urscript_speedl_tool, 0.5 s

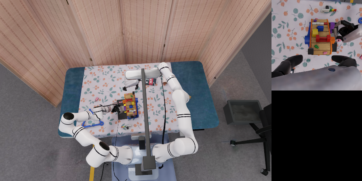R -53 1034 550, 1 98 -19, -99 -2 -14, 61, tips -10 88 132, -21 137 151, -26 82 95, -39 82 75, -56 86 66. L -136 1254 457, 90 40 -19, -9 59 81, 7, tips 12 97 107, 37 114 136, 39 81 90, 54 82 79, 65 87 60. Camera 1359, -2 89 46, 100 2 0

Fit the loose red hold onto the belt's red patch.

speedl(in_tool([0.000, 0.000, 0.000, 0.00, 0.00, 0.00]), a=5) # right
rq_move(86) # right
set_thumb([0.000, 0.000, 0.000]) # right
set_index([0.000, 0.000, 0.000]) # right
set_middle([0.000, 0.000, 0.000]) # right
set_ring([0.000, 0.000, 0.000]) # right
set_little([0.000, 0.000, 0.000]) # right
speedl(in_tool([0.002, 0.052, 0.000, -0.23, 0.01, 0.37]), a=5) # left
rq_move(255) # left
set_thumb([0.000, 0.000, 0.000]) # left
set_index([0.000, 0.000, 0.000]) # left
set_middle([0.000, 0.000, 0.000]) # left
set_ring([0.000, 0.000, 0.000]) # left
set_little([0.000, 0.000, 0.000]) # left
